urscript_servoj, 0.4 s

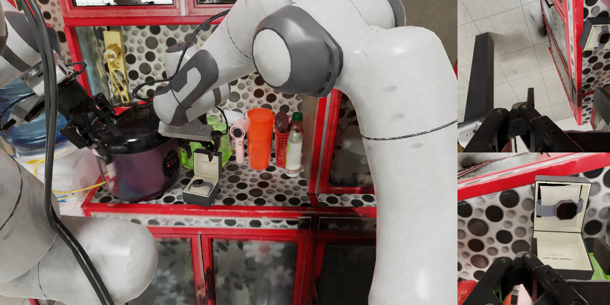R joints 47 26 -10 -104 -6 135 55, 546 143 153, 16 -5 -99, 23 97 -1, 63. L joints -2 -27 28 -142 -16 107 132, 371 321 305, 4 -49 -87, 96 -22 17, 66. Camera -317 -1 714, 84 6 -53, 5 -100 -3
servoj([0.8242, 0.4545, -0.1779, -1.8185, -0.1097, 2.3541, 0.9521]) # right
rq_move(72) # right
servoj([-0.0416, -0.4693, 0.4816, -2.4779, -0.2846, 1.8709, 2.3002]) # left
rq_move(64) # left

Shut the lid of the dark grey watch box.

servoj([0.8203, 0.4780, -0.1773, -1.7926, -0.0941, 2.3635, 0.9427]) # right
rq_move(66) # left
